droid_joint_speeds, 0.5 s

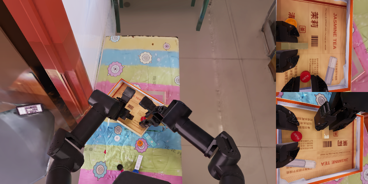R joints -62 -18 75 -69 -43 49 18, 549 7 25, 25 44 -86, 87 -50 0, 29. L joints -57 16 -52 -62 53 71 7, 571 103 27, 30 -17 -94, -50 -87 0, 17. Camera 42 7 1267, 48 3 -88, 6 -100 0

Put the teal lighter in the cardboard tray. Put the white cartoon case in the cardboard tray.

[0.22, -0.35, -0.32, -0.75, -0.39, 0.32, -0.59, 0.47, 0.53, 0.13, 0.68, -0.84, 0.56, 0.45, 0.99, 0.46]
